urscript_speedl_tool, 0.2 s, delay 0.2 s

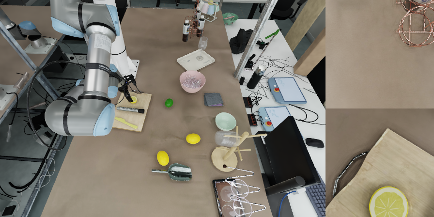R -254 962 782, 20 98 9, 42 0 -91, 88. L 139 814 1923, -7 100 4, 5 4 -100, 88. Camera 1026, -1 82 58, 100 1 0

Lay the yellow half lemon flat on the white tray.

speedl(in_tool([0.000, 0.001, 0.008, 0.00, 0.00, 0.00]), a=5) # right
rq_move(13) # right
speedl(in_tool([0.000, 0.000, 0.000, 0.00, 0.00, 0.00]), a=5) # left
rq_move(0) # left
